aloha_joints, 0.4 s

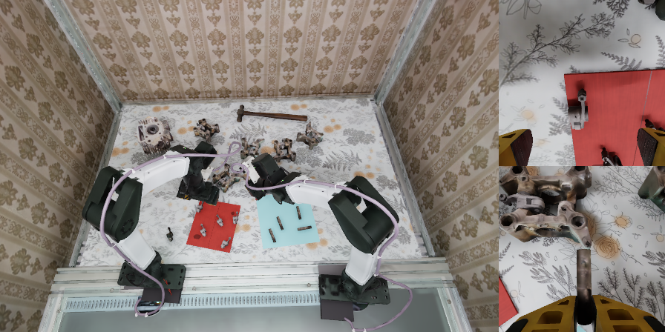R joints 45 104 57 -4 -3 -4, 313 16 65, 42 48 -77, 76 -65 0, 9. L joints -24 96 60 -56 0 -15, 246 189 56, -5 1 -100, -16 -99 0, 73. Camera -152 -30 946, 52 6 -85, 7 -100 -3
[-0.425, 1.684, 1.056, -0.983, 0.008, -0.263, 0.78, 0.787, 1.807, 1.002, -0.073, -0.048, -0.065, 0.10]

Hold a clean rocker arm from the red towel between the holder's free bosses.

[-0.416, 1.642, 1.042, -0.981, -0.004, -0.320, 0.79, 0.800, 1.850, 1.027, -0.104, -0.037, -0.051, 0.00]
